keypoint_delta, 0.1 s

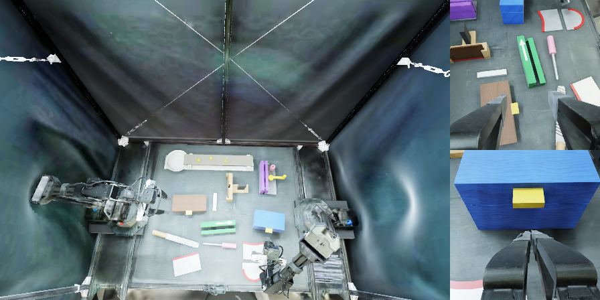R 224 1173 107, 13 43 89, 99 -1 -15, 0. L -211 926 210, 78 62 -7, -9 0 -100, 40. Camera 1239, 1 90 44, 100 -2 0

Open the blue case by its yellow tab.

R500505520502500499502500498 L507508499494508497495507506
